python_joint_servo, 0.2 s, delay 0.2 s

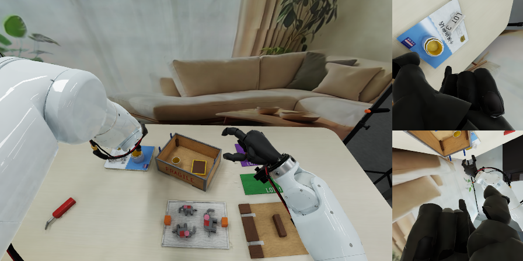R joints -94 -68 88 -102 -42 -38 -1, 453 -103 277, 8 97 -24, -90 -4 -43, 53, tips -20 -119 200, -16 -184 196, -20 -127 109, -5 -129 101, 11 -125 93. L joints -16 -97 99 -72 -57 10 15, 600 260 125, -6 17 -98, 97 25 -1, 55, tips -39 100 193, -36 166 191, -33 122 110, -15 126 104, -3 128 97. Camera 82 -11 704, 72 1 -70, 0 -100 -1
right.servo_j([-1.635, -1.180, 1.534, -1.775, -0.734, -0.670, -0.022])
right.gripper.move(0.053)
right.move_thumb(-0.020, -0.119, 0.200)
right.move_index(-0.016, -0.184, 0.196)
right.move_middle(-0.020, -0.127, 0.109)
right.move_ring(-0.005, -0.129, 0.101)
right.move_little(0.011, -0.125, 0.093)
left.servo_j([-0.281, -1.700, 1.730, -1.265, -0.994, 0.176, 0.260])
left.gripper.move(0.055)
left.move_thumb(-0.039, 0.100, 0.193)
left.move_index(-0.036, 0.166, 0.191)
left.move_middle(-0.033, 0.122, 0.110)
left.move_ring(-0.015, 0.126, 0.104)
left.move_little(-0.003, 0.128, 0.097)

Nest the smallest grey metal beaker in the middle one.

right.servo_j([-1.656, -1.143, 1.571, -1.803, -0.687, -0.676, -0.001])
right.gripper.move(0.057)
right.move_thumb(-0.019, -0.120, 0.200)
right.move_index(-0.016, -0.183, 0.196)
right.move_little(0.011, -0.125, 0.092)
left.servo_j([-0.379, -1.763, 1.622, -1.321, -1.132, 0.238, 0.144])
left.gripper.move(0.058)
left.move_thumb(-0.038, 0.100, 0.193)
